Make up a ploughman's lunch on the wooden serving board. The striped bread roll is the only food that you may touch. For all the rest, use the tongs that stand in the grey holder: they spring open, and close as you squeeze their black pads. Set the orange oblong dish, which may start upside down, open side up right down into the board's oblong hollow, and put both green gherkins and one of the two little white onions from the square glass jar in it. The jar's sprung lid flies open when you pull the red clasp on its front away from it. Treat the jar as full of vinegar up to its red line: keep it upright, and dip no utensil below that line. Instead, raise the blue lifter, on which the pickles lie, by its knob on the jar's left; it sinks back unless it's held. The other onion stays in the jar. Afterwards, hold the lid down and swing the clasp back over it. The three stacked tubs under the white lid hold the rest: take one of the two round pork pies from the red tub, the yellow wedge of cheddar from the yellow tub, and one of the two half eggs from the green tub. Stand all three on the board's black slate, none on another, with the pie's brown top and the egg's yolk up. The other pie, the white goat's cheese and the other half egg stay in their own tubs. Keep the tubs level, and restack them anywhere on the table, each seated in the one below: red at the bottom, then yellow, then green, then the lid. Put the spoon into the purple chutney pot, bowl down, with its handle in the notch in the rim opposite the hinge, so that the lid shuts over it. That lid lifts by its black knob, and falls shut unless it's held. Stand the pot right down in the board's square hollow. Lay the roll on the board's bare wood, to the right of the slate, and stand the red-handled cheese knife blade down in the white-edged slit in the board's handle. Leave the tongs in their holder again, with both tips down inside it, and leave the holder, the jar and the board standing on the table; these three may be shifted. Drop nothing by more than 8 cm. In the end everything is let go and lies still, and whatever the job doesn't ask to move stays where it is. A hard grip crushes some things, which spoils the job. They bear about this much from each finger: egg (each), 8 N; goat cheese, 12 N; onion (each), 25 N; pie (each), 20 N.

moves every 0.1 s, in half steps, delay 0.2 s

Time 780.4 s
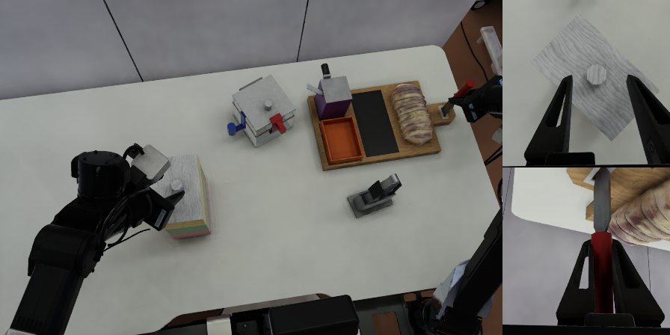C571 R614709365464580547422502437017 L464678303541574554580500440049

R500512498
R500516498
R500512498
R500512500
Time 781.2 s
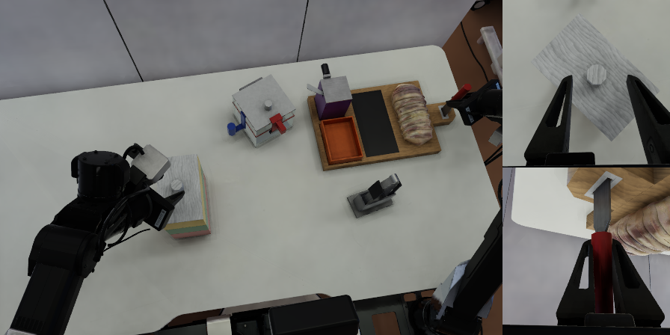C571 R614713365464580547422502437017 L464678303541574554580500440049

R500512500
R500508498
R498506500
R500506500
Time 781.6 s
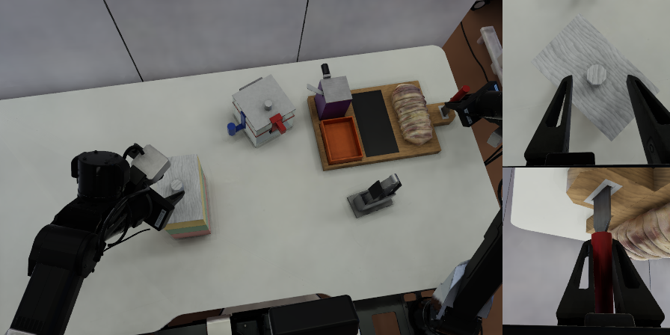C571 R614714365464580547422502437017 L464678303541574554580500440049

R500506500
R500506500
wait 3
R500502500500500500524 L501518504
R500502500500500500524 L505536509
R500502498500500500519 L507548509
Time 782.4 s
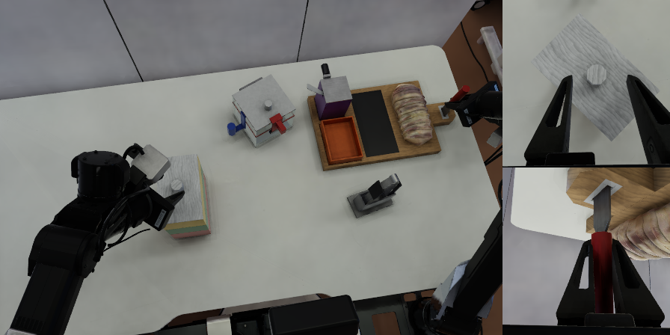C571 R614714365464580548422503437018 L464679303541574554580500440049

R500500500 L507548509
R509474485 L507532505
R516448468 L506518501
R523428461 L504510503
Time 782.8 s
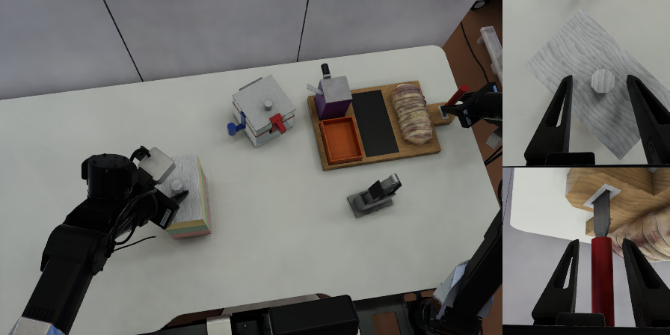C571 R614715365464581547423502437039 L465686305540573554580501440049

R522438475506502499500 L504508503
R518434487510494490500 L502506502498500500460
R512426488511484484500 L502506502498500500460
R509430493511486484500 L502506502498500500472
